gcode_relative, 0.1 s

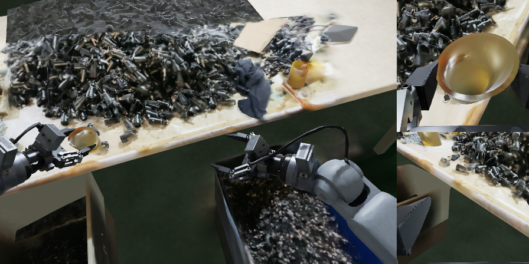R 494 -214 131, 70 66 -26, 70 -71 10, 98. L 636 121 141, 58 -67 -47, -81 -54 -23, 67. Camera 102 -29 768, 58 -19 -79, -31 -95 0

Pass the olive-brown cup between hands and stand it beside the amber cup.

T1 G91 G1 X6.8 Y13.4 Z1.2 A-0.2 B-0.5 C3.1 S98.4
T2 G91 G1 X-3.0 Y-8.1 Z0.0 A0.1 B-0.1 C-2.9 S25.7
